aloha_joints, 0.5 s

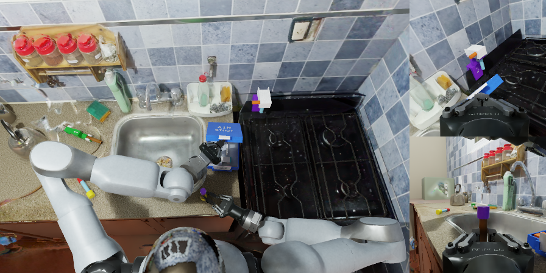R joints -23 19 -81 124 30 35 19, 285 -23 62, 53 85 -3, 85 -53 0, 15. L joints 143 58 -97 -129 -105 11 -53, 458 -110 192, 70 -54 -47, -70 -66 -27, 0. Camera 21 -42 1143, 43 1 -90, -3 -100 -2
[2.492, 1.014, -1.694, -2.249, -1.832, 0.198, -0.931, 0.00, -0.406, 0.334, -1.417, 2.156, 0.518, 0.611, 0.325, 0.15]

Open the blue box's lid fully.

[2.382, 1.031, -1.692, -2.054, -1.755, 0.362, -0.689, 0.00, -0.449, 0.328, -1.368, 2.156, 0.518, 0.604, 0.309, 0.00]
